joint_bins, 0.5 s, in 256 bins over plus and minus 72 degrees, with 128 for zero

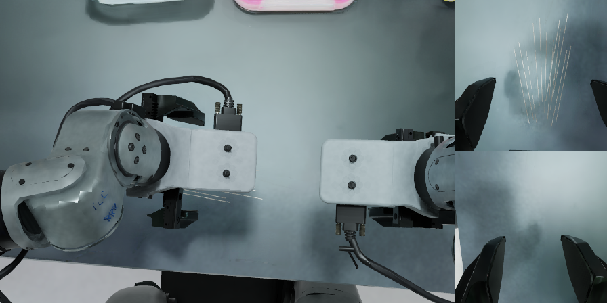R joints -38 -64 38 -45 -3 65 71, 185 -138 82, 1 25 -97, 100 -5 -1, 45. L joints -54 43 -58 -34 -11 76 -48, 195 30 43, -2 -37 -93, -100 4 0, 81. Camera 150 6 717, 9 -1 -100, 3 -100 1

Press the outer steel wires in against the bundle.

128 128 128 128 128 128 128 141 128 128 128 128 128 128 128 249
